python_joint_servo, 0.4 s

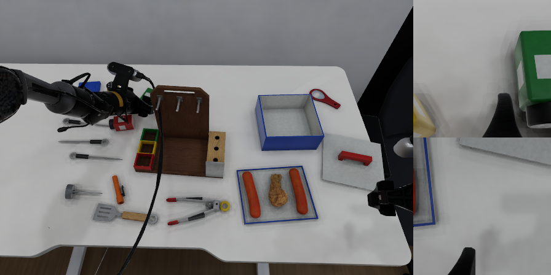R joints -21 69 -22 17 30 -33, 204 -352 155, 33 0 -94, -1 -100 0, 87. L joints -9 137 -75 30 -16 -19, 531 185 39, 67 -26 -70, -36 -93 1, 54. Camera 9 -10 634, 56 1 -83, 2 -100 0
right.servo_j([-0.365, 1.197, -0.387, 0.296, 0.520, -0.584])
right.gripper.move(0.087)
left.servo_j([-0.154, 2.390, -1.302, 0.523, -0.278, -0.336])
left.gripper.move(0.054)

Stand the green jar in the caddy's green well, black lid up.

right.gripper.move(0.088)
left.servo_j([-0.166, 2.491, -1.428, 0.568, -0.234, -0.383])
